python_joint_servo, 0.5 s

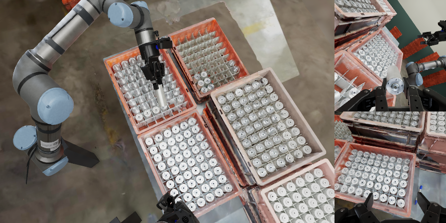R joints -71 -52 -111 -76 82 16, 375 -362 420, 52 2 -85, 0 -100 -2, 88. L joints -82 -121 -50 -147 40 92, 587 50 390, -36 -83 -42, -69 -7 72, 35. Camera 370 -273 1265, 19 24 -95, 78 -63 0
right.servo_j([-1.246, -0.912, -1.939, -1.332, 1.423, 0.281])
right.gripper.move(0.088)
left.servo_j([-1.426, -2.104, -0.877, -2.574, 0.698, 1.613])
left.gripper.move(0.035)

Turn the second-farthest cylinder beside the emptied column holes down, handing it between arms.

left.servo_j([-1.361, -2.288, -0.743, -3.360, 0.617, 2.311])
left.gripper.move(0.000)
